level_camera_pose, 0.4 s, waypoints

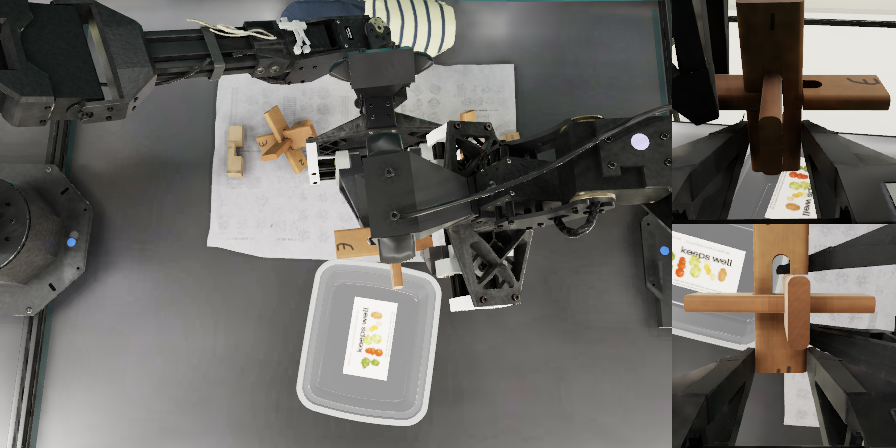R 74 545 113, -36 93 -3, -10 -1 100, 27. L 40 577 123, 9 -1 -100, -100 -1 -9, 27. Camera 790, -2 98 22, 100 2 0
R518636278464593497490499600027 L510644281509499400400499491027

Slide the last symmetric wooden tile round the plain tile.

R518636278463593497491499600000 L510644277507499400400499493000
